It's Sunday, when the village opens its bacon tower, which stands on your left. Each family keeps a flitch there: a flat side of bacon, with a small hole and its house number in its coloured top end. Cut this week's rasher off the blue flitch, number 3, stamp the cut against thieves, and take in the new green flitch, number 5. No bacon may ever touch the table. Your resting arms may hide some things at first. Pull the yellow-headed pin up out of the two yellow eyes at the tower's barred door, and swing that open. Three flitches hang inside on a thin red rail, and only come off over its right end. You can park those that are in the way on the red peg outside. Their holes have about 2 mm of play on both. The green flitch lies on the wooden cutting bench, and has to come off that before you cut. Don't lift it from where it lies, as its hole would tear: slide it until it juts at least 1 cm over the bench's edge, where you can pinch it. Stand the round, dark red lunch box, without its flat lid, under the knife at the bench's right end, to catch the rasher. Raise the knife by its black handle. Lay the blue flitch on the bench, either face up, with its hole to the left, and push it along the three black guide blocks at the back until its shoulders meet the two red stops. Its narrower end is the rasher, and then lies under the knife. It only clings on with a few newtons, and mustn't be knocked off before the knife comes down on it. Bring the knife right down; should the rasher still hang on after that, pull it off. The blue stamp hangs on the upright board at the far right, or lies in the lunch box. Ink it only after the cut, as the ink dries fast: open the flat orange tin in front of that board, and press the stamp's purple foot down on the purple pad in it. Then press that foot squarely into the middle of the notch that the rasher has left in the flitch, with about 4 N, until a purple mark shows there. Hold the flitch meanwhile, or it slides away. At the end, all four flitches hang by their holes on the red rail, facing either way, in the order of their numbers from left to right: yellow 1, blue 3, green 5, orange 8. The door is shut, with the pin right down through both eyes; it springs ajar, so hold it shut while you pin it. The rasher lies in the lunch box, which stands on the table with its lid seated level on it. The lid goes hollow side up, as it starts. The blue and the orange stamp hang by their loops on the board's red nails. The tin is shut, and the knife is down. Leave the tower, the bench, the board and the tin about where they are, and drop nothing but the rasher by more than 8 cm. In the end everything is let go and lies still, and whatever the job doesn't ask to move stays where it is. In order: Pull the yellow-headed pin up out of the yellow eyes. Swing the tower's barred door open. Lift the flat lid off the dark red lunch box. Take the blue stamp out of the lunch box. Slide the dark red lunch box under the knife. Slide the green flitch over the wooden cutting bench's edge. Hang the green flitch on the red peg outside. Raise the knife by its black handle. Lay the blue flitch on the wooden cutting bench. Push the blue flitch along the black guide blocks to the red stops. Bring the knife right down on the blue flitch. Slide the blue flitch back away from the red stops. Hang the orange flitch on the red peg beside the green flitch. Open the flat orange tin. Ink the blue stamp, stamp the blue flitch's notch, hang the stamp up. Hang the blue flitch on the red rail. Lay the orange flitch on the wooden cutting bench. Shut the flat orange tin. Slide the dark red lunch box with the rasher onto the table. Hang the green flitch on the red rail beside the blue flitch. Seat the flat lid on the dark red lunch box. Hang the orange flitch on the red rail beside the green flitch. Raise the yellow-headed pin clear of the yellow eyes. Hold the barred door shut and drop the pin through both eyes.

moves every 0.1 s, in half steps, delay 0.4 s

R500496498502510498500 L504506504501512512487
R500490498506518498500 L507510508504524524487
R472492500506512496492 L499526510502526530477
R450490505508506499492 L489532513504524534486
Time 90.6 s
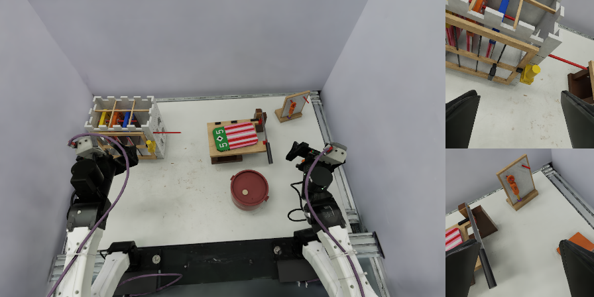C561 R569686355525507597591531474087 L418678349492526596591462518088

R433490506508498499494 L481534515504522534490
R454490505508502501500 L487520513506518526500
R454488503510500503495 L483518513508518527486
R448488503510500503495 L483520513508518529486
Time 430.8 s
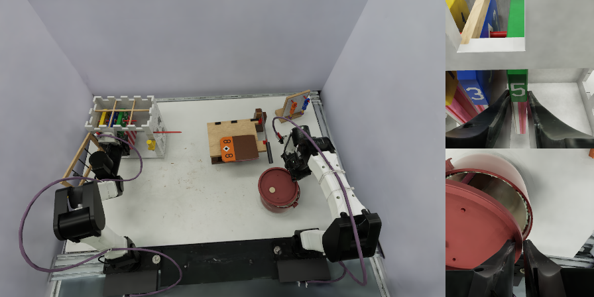C561 R565719333497598521596496529007 L401711385500502600600498500014

R500510504503496508493
R498512496499496508493
R496512494499496508493
R496510494499496508493
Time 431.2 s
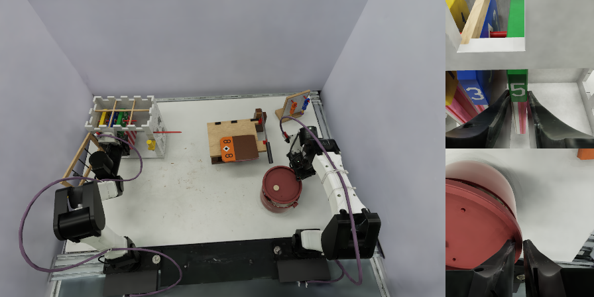C561 R570721335498597524597496524007 L401711385500502600600498500014

R497512492497496508493
R496506496499496508493
R496502500501496508493
R494500502503496508493
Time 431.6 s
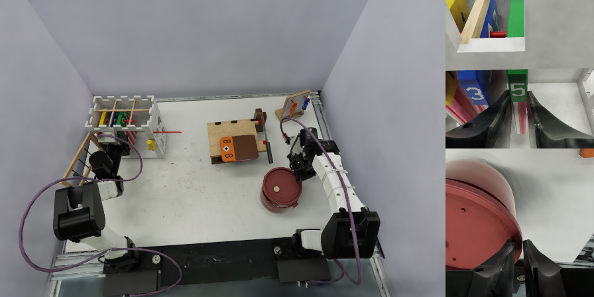C561 R570723334498598521597496524007 L401711385500502600600498500014

R494498502503496508493
R494498502503496508493
R494496504503496508493
R496496504504496506493
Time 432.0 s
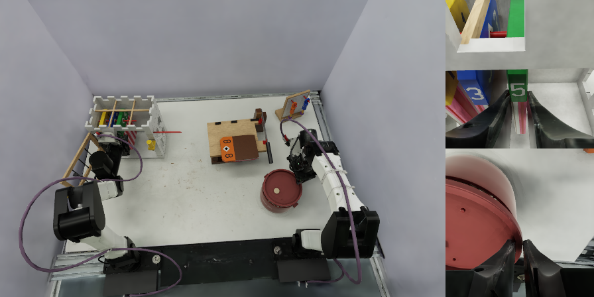C561 R570724333498598520597497523007 L401711385500502600600498500014

R496496502504496504493
R498496502
hold
hold
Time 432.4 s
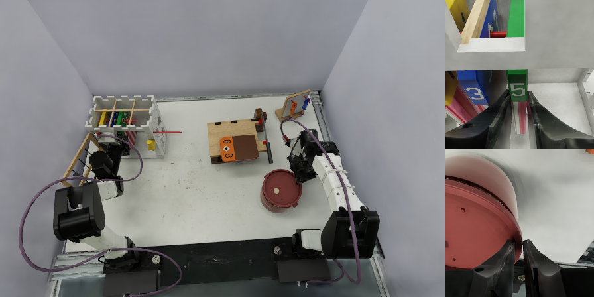C561 R570724333496598520597499524007 L401711385500502600600498500014

hold
hold
hold
hold
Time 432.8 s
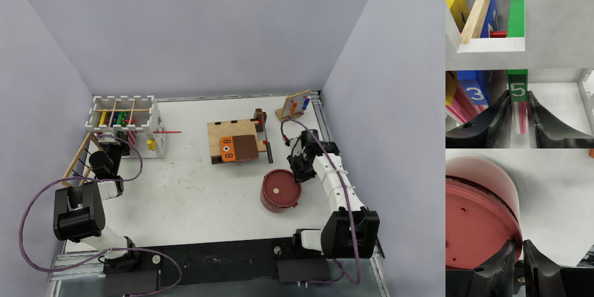C561 R569724333494598521597500526007 L401711385500502600600498500014

hold
R501500492494500500493 L500500498500500500514
R501500486490500499493 L498498498
R501498490490500499493 L498498498500500500514
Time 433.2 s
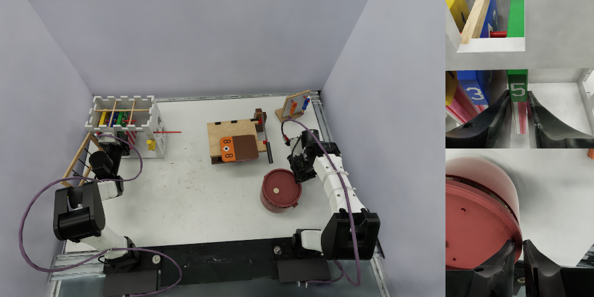C561 R569724333494597522597500526007 L401711385500502600600498500014

R500498498490502499493
R500496502492502499493 L503500488
R502496504494502500493 L505498478500502500500
R502494504 L507500448498504500500
R502492504 L509504418496504500500
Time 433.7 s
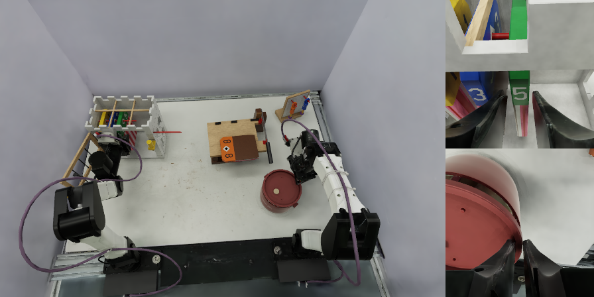C561 R569724332494598520597500526007 L400711385500501600600498500028

R500492504 L511508425494504498500
R500492504 L515510423497494486500
R500494502 L517520419496484474500
L515534425492482471500
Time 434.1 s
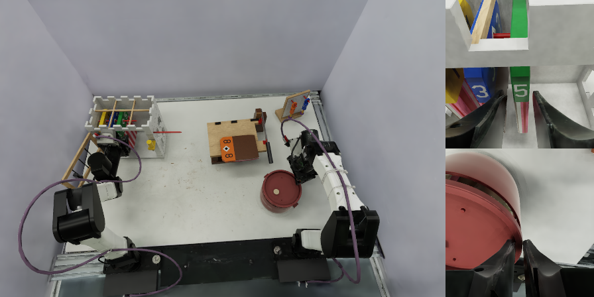C561 R569724332494598519597501526007 L400710380501500600600499499028

L532520440496480466500
L555514455501482458500
L557528462496484462500
L558530466497484460500
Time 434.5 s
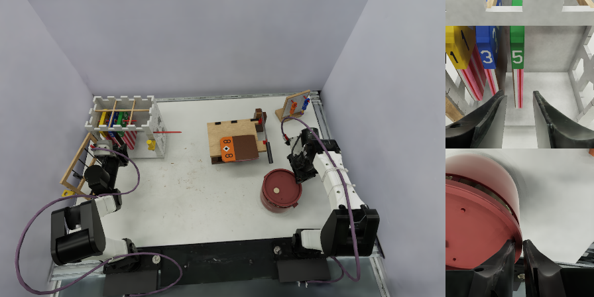C561 R569723333494598518597501526007 L402709369497499600600492503028

L554524473499482458500
L556526474499484460500
L566524472501486458500
L562518472503484458500
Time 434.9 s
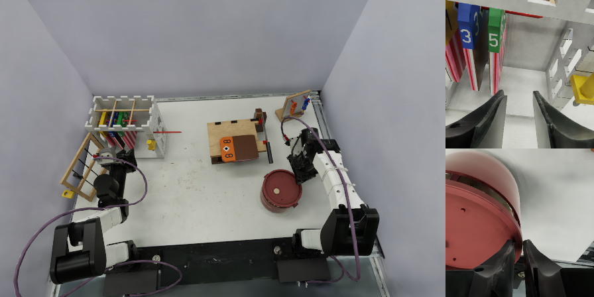C561 R569723332494598517597501526007 L412706365494496600597477505028

L560516472505484458500
L560520472503484458500
L556528474499484458500
L558532474497486460500
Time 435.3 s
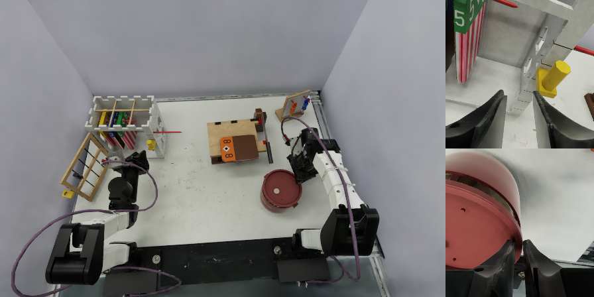C561 R569723332494598517597501525007 L425707363492495600591459505028

L558532474497488460500
L560530476496488462500
L561528480498488462500
L565522482498488462505
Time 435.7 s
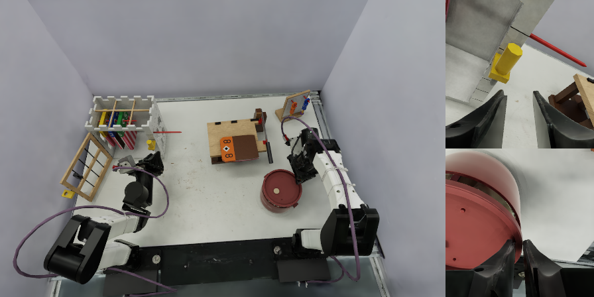C561 R569723332494598517597501525007 L439706360491493599581442503028

L567516484500488462505
L567514484500488462500
L569518482498490464500
L569524482496490466500
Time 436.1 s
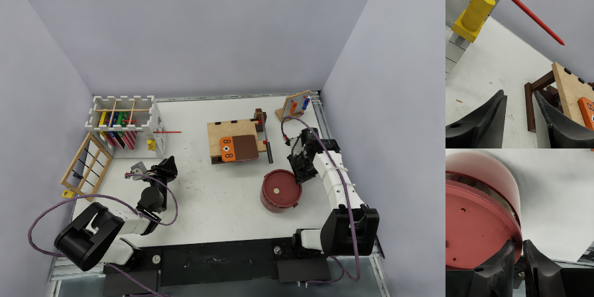C561 R569723332494598517597501525007 L452709357491495599570429503029

L567526480496490468500
L569530480496490470500
L571532481496492470500
L569532480496492472500
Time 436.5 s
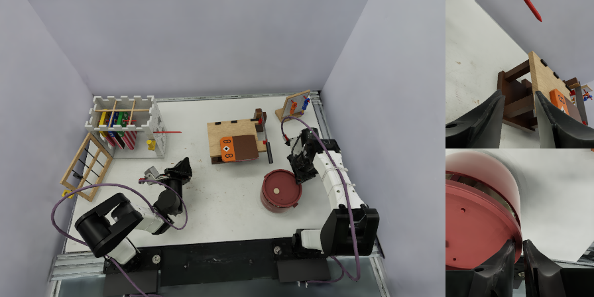C561 R569723332494598517597501525007 L466709355490495599555417501032

L569532480496492472500
L571532481496492474500
L571536481494492476500
L574538479493494478500
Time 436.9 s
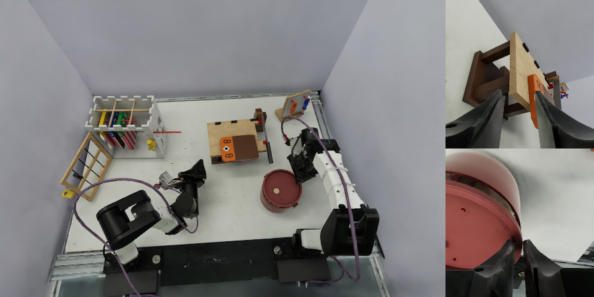C561 R569723332494598517597501525007 L480710353490496599539408500032

L574544479493494480500
L572550479493494484500
L575552481491496485500
L573550485491496489500
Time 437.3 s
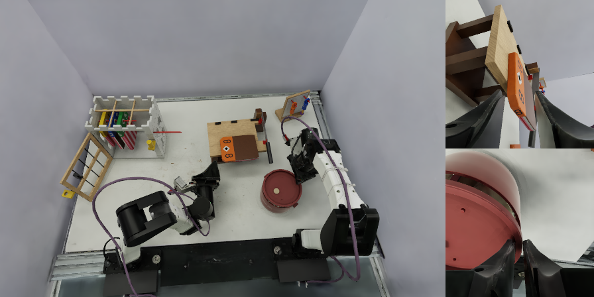C561 R569723332494598517597501525007 L493709351488496599519402498032

L569548488493498492500
L547550489492498501500
L536552496491500509500
L528546504493502514500
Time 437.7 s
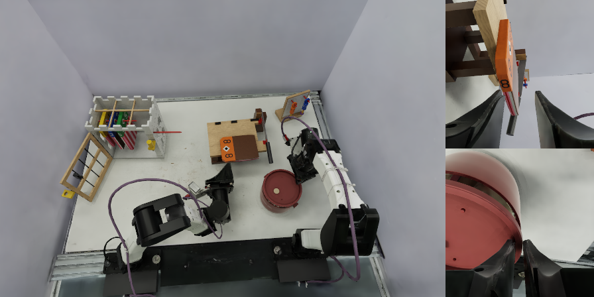C561 R569723332494598517597501525007 L507710349488497599500400497032

L532538508493502514500
L530540508493504516500
L526542504493504520500
L516542505493504520500
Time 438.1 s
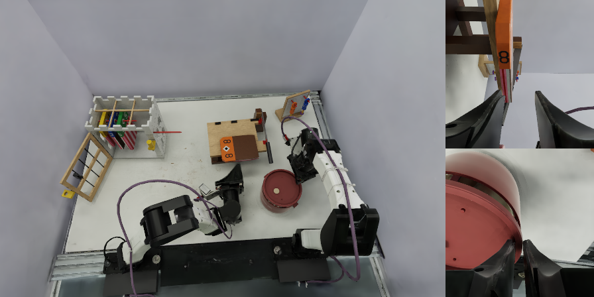C561 R569723333494598517597501525007 L514710350489498599491400497032

L505544508493502522500
L497544512493500522500
L493542518493496520500
L493542518493496520500
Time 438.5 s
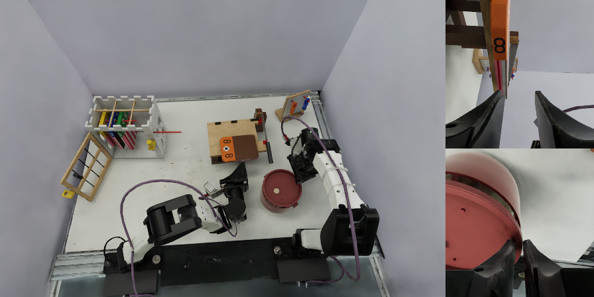C561 R569723333494598517597501525007 L518710351490498599488401496032

L497540512493498520500
L500540504493500520500
L502540500493500520500
L502540498493500520500
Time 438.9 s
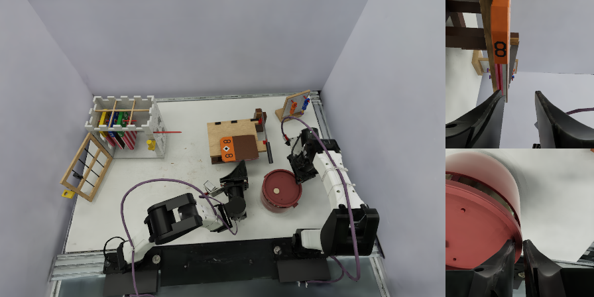C561 R569723333494598517597501525007 L517710353488497599488401496032

L502540498493500520500
L502540498493500520500
L502536498493500520500
L500528498493500518500
L500518498495500512500
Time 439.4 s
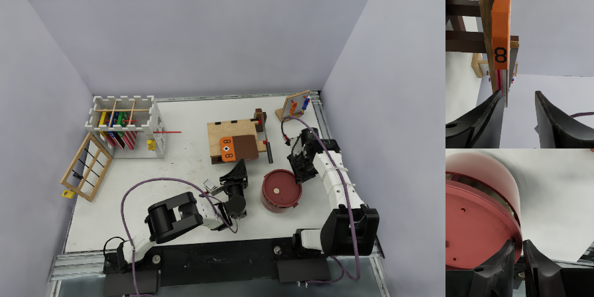C561 R569723333494598517597501525007 L517710354488498599488401496032

L500508498497500508500
hold
hold
hold
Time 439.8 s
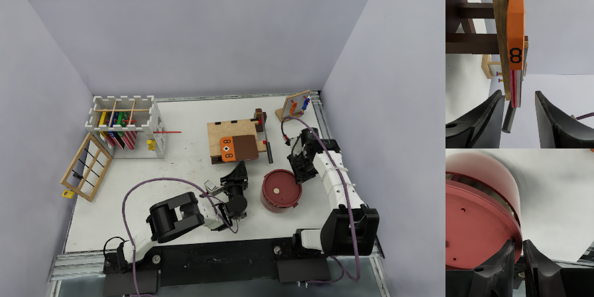C561 R569723333494598517597501525007 L517715354488500599496400499032

hold
R500504500498498500493 L502498504500502498500
R500506500 L503498508500504500500
R500512500494500500493 L503498520
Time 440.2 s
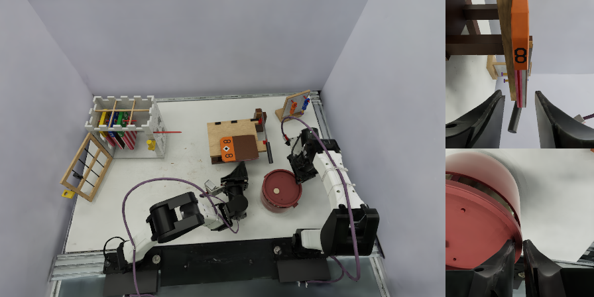C561 R569723333494598517597501525007 L517715354488500599498400500032

R500518498490500499493 L500498530
R500522498488500499493 L495498540500504498500
R500522498488500501493 L497496544
R500520498488500501493 L498496538502502496500
R500520496488500501493 L498494532502500496500
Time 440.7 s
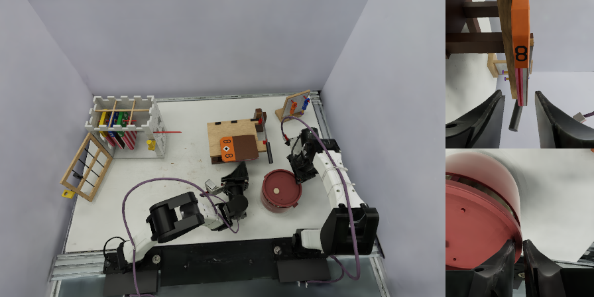C561 R569724333494599516597502525007 L518716355490500599499400500032

R500518498490498499493 L499496522502500496468
R500514498492498499493 L499496514502500496468
R500510496494498500521 L501492510500500498480
R502508496494500500521 L499498508498500504487
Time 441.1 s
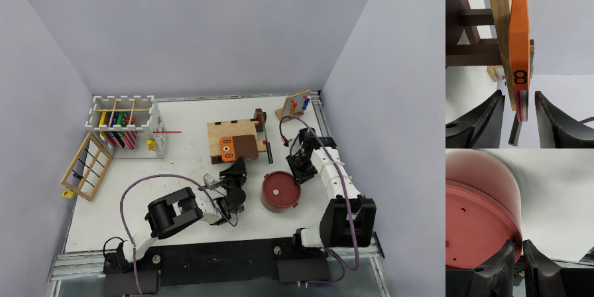C561 R569727332494599509597503525007 L516716360490500599499400500032

R502500496500500500519 L494484496498496504487
R500488496506500500500 L491470485498492504487
R500470498516498499500 L484448461497496512490
R500452498524498500500 L476426440499502518490
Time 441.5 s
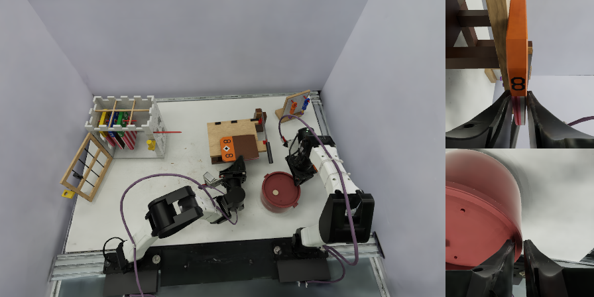C561 R569728332494600508597504525026 L516715361490500599498400499014

R500450498526498500500 L452420431500506524490
R500458496520500499500 L436418434500508524490
R500474496512500499500 L433426454503506520490
R500488494 L426438463503508520490
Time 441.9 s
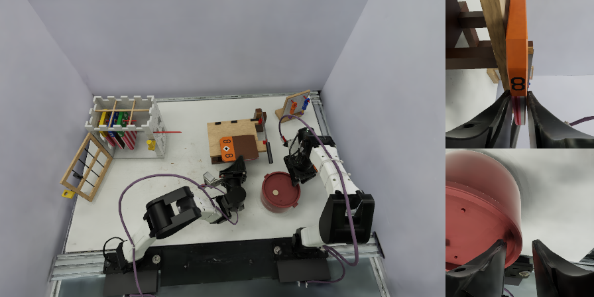C561 R569726333494599513597502525027 L515713358490501599505400502014

R502494494 L424448469501508522490
R500494494 L422458471500508524490
R500494494 L417456475500508524490
R500494494 L415458479500510526490
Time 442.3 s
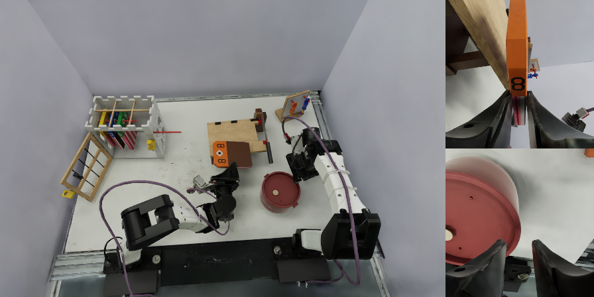C561 R569721334494597522597500525027 L506705349494501600520402502014

R500494494 L425468483500508524490
R500496494 L423472481498510526490
R500498494 L423480479498512530490
R500502494 L435488482498510528490
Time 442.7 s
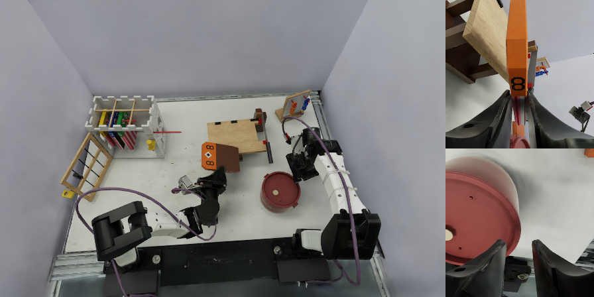C561 R569721334494597522597500525027 L495702344500503600537407503014

R500504496 L431488484498510530490
R500504496 L429496483498514534490
R500504496 L441502486496512530490
R500504496 L433502486498512532490
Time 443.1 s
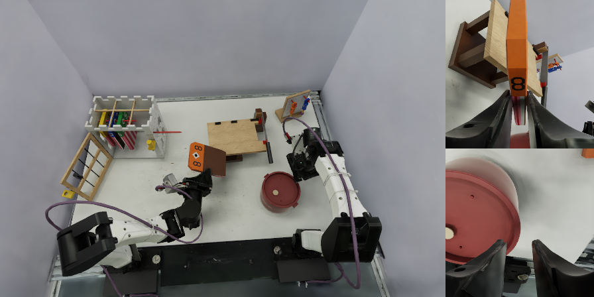C561 R569720334494597524597500525027 L482699340503505600551414503014

L437506484496516536490
L449514487496514530490
L447510487496514530490
L459510485496516530490
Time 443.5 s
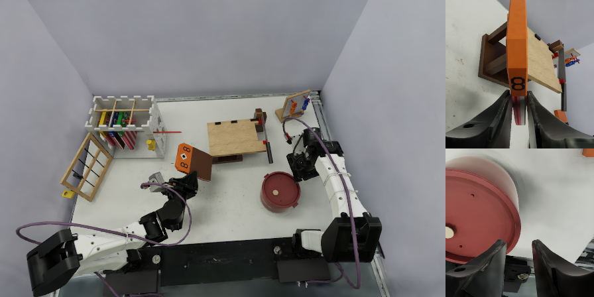C561 R569720333494597523597500525027 L472699338507508599563423501014

L455516485496516530490
L467508488499514520490
L475506490499514518490
L480504493499514514490
